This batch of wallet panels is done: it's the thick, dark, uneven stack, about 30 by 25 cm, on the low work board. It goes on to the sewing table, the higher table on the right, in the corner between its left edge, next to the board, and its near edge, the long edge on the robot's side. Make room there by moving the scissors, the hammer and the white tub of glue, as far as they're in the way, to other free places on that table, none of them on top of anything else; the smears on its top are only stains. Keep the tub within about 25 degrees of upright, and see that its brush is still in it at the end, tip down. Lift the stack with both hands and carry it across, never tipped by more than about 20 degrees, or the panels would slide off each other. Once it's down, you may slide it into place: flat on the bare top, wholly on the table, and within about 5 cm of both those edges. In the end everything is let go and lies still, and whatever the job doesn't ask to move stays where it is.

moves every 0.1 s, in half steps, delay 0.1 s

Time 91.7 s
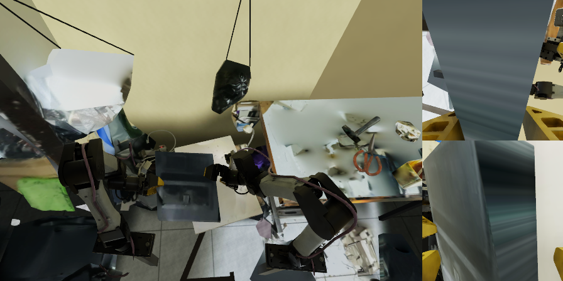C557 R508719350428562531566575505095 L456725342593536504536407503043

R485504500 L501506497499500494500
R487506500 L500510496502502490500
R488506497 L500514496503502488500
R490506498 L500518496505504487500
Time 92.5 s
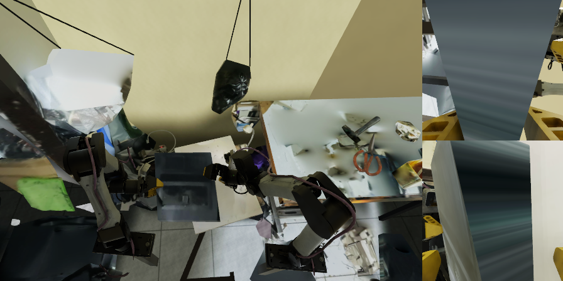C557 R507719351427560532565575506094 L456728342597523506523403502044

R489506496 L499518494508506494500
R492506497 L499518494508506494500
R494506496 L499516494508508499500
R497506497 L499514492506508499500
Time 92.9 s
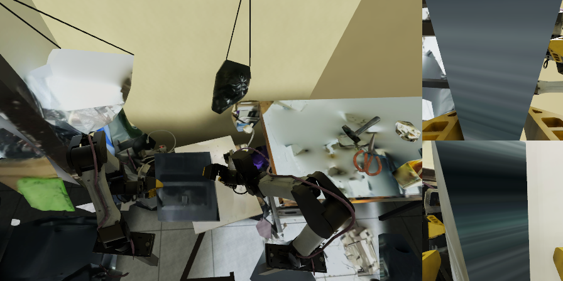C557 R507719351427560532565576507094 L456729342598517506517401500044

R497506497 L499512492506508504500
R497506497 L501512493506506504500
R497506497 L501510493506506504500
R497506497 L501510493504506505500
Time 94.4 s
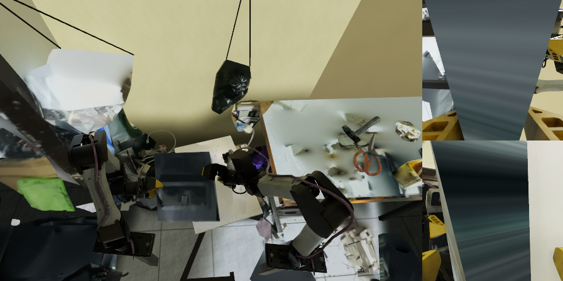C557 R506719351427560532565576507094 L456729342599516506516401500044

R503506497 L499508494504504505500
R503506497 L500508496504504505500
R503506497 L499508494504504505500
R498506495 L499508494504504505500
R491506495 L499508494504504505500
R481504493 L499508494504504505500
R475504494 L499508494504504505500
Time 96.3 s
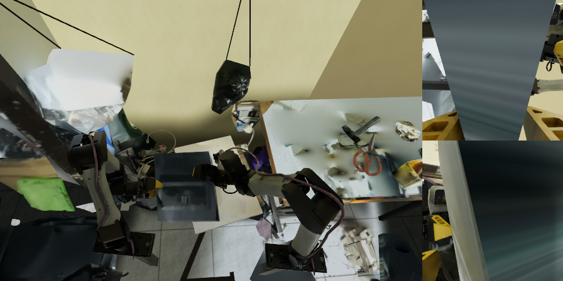C557 R497719351427561530565575507094 L456729342598517506517402498044

R463430510515492524500 L507450501494500507500
R462422513518492525500 L510440502492498506500
R460414514519490527500 L511432504490494502500
R459408516521490528500 L514428507487492500500
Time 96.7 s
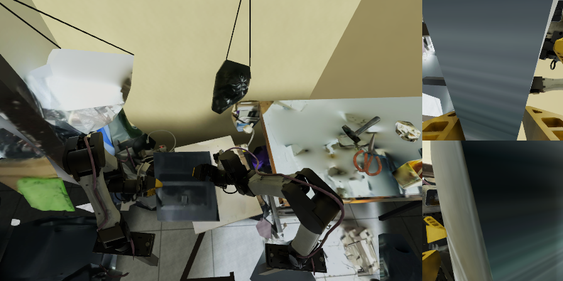C557 R497719351427561530565575507094 L455725342596526505526404496044

R457402517522490529500 L516426506485492496500
R455398518525490530500 L517424508484490494500
R456394520526490532500 L518424510484488490500
R454390521526490532500 L519422509483486488500
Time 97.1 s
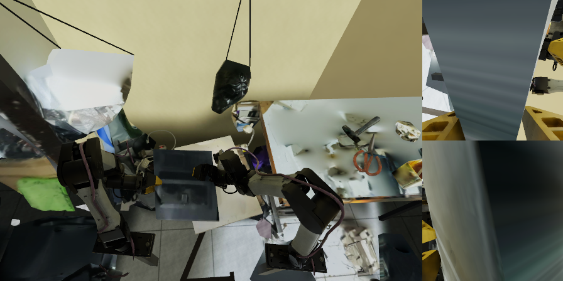C557 R497719351427561530565575507094 L455720342594534504534406498044

R455378518526490532500 L519420509485486482500
R455366518526490532500 L519416507488488479500
R457356517526490532500 L519414507488488475500
R455356518526490534500 L517420508489488472500
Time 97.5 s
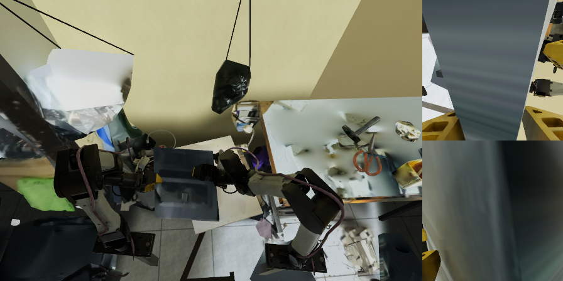C557 R497719350427562529566575506095 L456717342592539504539408500044

R456358520528490533500 L518424510492488473500
R457362522531490534500 L518428510494488472500
R457364522531490534500 L517430512494488472500
R457364522531490534500 L517432512496488471500
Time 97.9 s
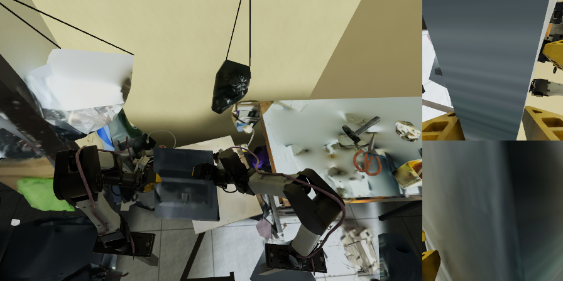C557 R497718350427562528566575506095 L456716342592539503539408502044

R457364522531490534500 L517432512496488471500
R457364522532490536500 L517432512496488471500
R457364522534490535500 L517432512497488473500
R457364522534490535500 L517432512497488473500
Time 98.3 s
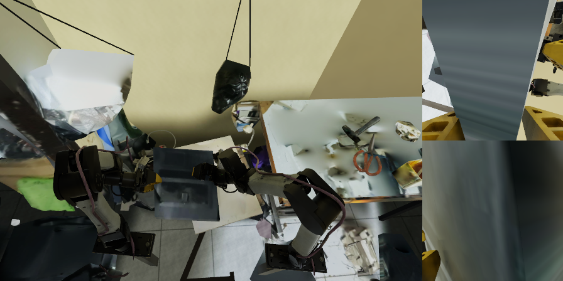C557 R497718350427562528566575505095 L456716342592539503539408502044

R457364522534490535500 L517432512497488473500
R458364524534490535500 L517432512497488473500
R458364524534490535500 L517432512496488471500
R458356524533492533500 L517424514496488471500
R458360524531492534500 L517428514496488471500
R458360524531492534500 L517426512497488473500
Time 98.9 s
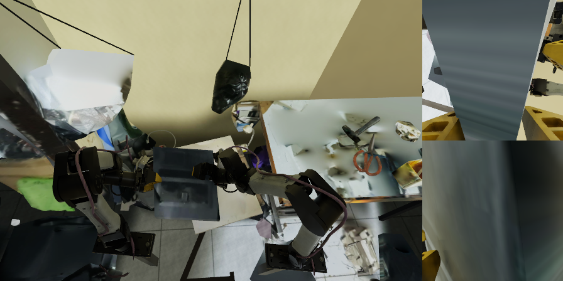C557 R497716350427562528566575506095 L456714342592539503539408502044

R458358524531492534500 L517426512497488473500
R458362524531492534500 L517430512496490471500
R458368524531492534500 L517436512496490471500
R459372521531490534500 L517440512496490471500
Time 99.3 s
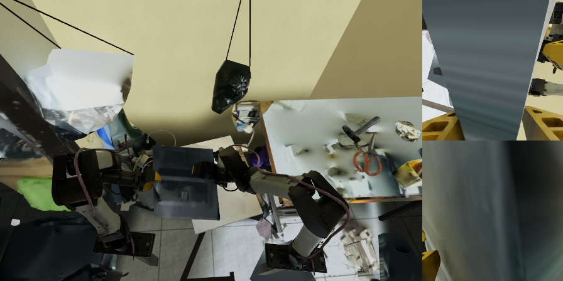C557 R497714350427562529566575506095 L455712342592539503539408502044

R459376521530490532500 L518444511496488471500
R459376521530490532500 L518444510496488471500
R459376521530490532500 L518444510496488471500
R459376521531490534500 L518444510496490471500
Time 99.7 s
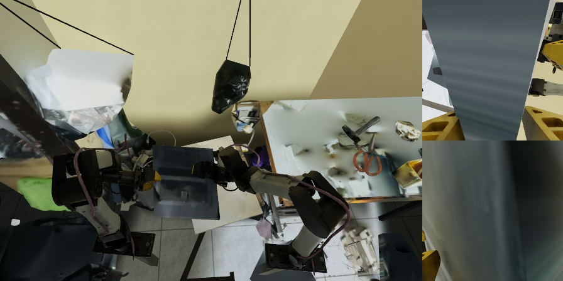C557 R497714350427562528566575506095 L455712342592539503539408502044

R459376521531490534500 L518444511496490471500
R459380521531490534500 L517446512497490473500
R459382521531492534500 L517446512497488473500
R459382521530492532500 L517448512497488473500
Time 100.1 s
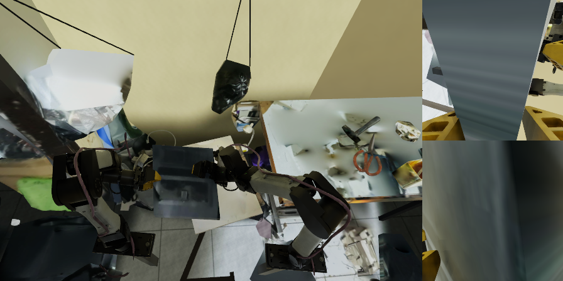C557 R497713350427562528566575506095 L456712342592539503539408502044

R459382521530490532500 L517448512497488473500
R471376518530490532500 L527438507498490472500
R481368515532490532500 L537430505498490472500
R500356509532490532500 L556416498502494471500
R514352502532490532500 L568410491501496469500
R526354495529490531500 L578406484501500469500
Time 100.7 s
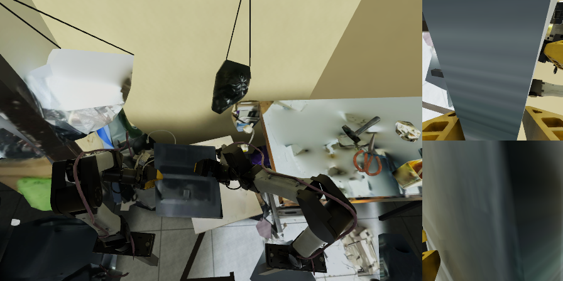C557 R500708350427561530566575506095 L459707342592539504539408500044

R530360489527488530500 L583406480498504472500
R533368485526486528500 L583406480499506474500
R532370483526486528500 L583408480498508477500
R532378479523484527500 L581410481499506478500
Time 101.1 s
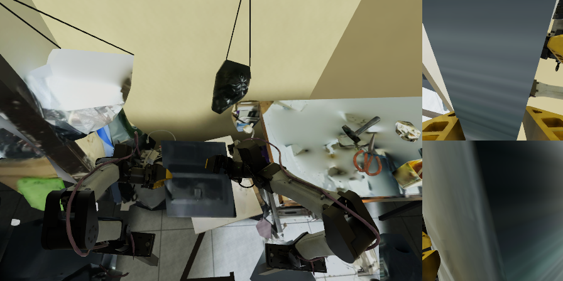C557 R511698349427560533565575507095 L469699338593537505537407497044

R532384474522484525500 L580410483500506480500
R534388474522482523500 L581408485502506481500
R536390473521482521500 L582406487506506480500
R539394474521482521500 L585404490509504481500
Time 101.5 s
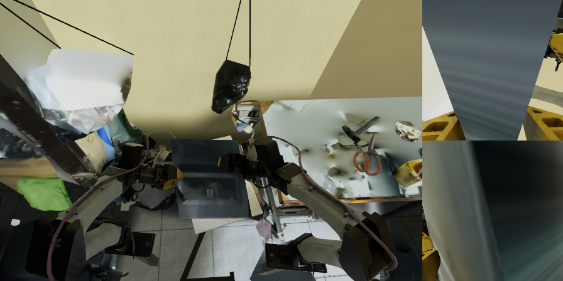C557 R523689345427560534565576506095 L482690335593537503537407499044

R542394476521482521500 L586402492512502479500
R519404485523480521500 L565412499514502478500
R523406487524482520500 L568410504516502477500
R532408488524482520500 L576404507518502476500
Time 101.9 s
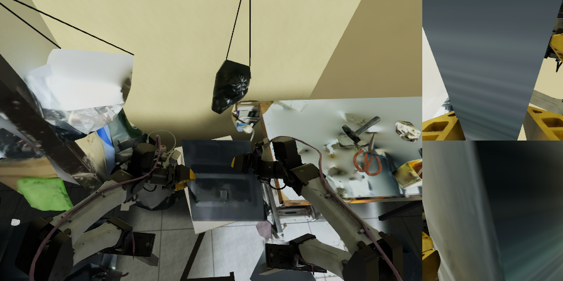C557 R532685343427560533565575505095 L491686332593536502536407502044

R524414489523482521500 L568408509521502477500
R533418490524484520500 L577404511520502476500
R541426488524484518500 L584406510519500474500
R532434488522484519500 L576410512519502474500
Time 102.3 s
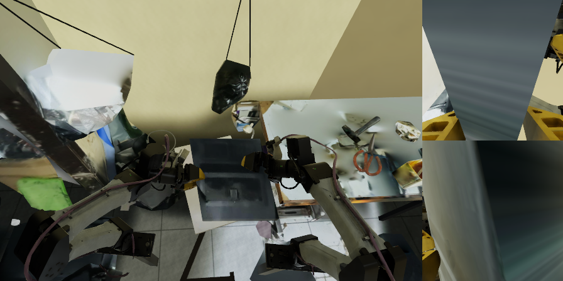C557 R542682342427559534565576505095 L501683331593537502537407502044

R536438488522486519500 L583410513518502472500
R543444487521486517500 L587410513518502472500
R534446487519486518500 L581410514518500472500
R536450488517486519500 L585410514518500472500
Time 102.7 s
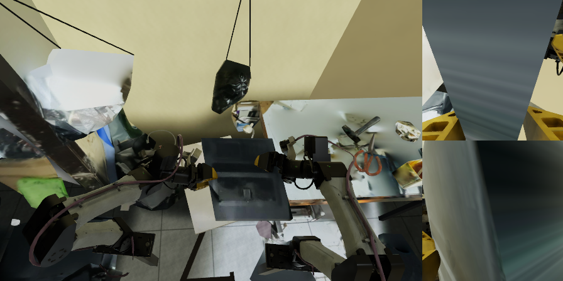C557 R552680342428559537565576505095 L510682331593536501536407502044

R542458490515488519500 L590412514517500470500
R533462490512488521500 L580414516517500470500
R536464488512490521500 L586414516517500470500
R541466488512490521500 L590410514516500468500
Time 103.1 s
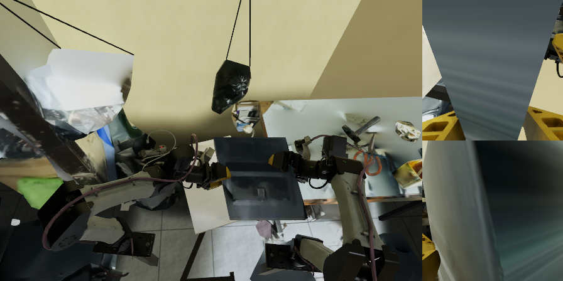C557 R562679342429558540565576505095 L520682331593536501536407501044

R530464489511492524500 L580408512516500468500
R534466489509494524500 L587408513515500469500
R540468486508496523500 L591406511514500467500
R529466487508498523500 L582404511514500467500
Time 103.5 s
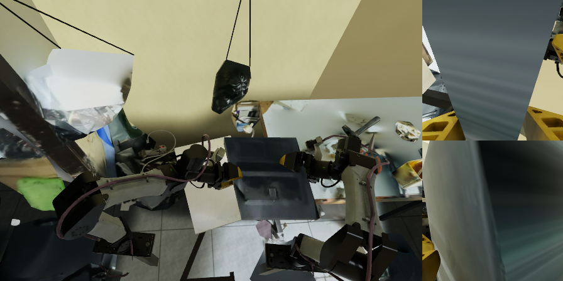C557 R572680342430558541565576505095 L530682332593536501536407501044

R532470488506498524500 L586406511516502467500
R535472486506500524500 L587408513513502466500
R549476491503502525500 L601408515513504466500
R549480491501504526500 L606412516513504466500
